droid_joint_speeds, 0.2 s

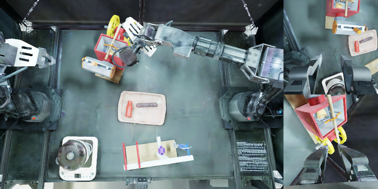R joints -23 20 -12 -13 44 -70, 259 61 206, 38 50 -77, 45 63 63, 23. L joints 31 -41 19 -2 94 135, 100 301 336, 12 -29 -95, -27 -93 25, 33. Camera -122 33 850, 22 -4 -97, -1 -100 4

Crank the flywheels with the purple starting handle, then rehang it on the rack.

[0.03, -0.09, -0.01, 0.50, 0.46, 0.21, 0.64, 0.00, 0.00, 0.00, 0.00, 0.00, 0.00, 0.46]
